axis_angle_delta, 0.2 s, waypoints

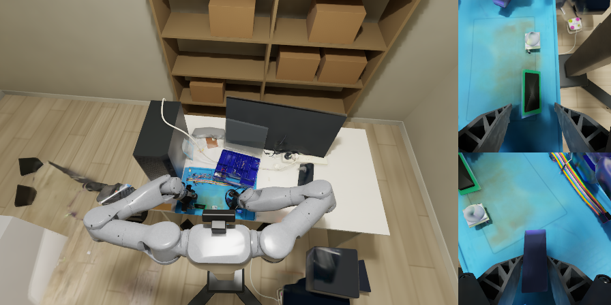R 298 -40 33, 29 39 -87, 81 -59 0, 24. L 275 166 70, 1 -35 -94, -99 9 -5, 48. Camera -170 -42 1329, 52 1 -85, 1 -100 -1

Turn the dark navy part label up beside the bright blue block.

right position: 0.4 0.0 2.1; rotation: 0.40 -0.90 -0.18 0.9; gripper: 0.0
left position: 0.0 0.0 0.0; rotation: 0.51 -0.64 0.57 0.1; gripper: 4.8
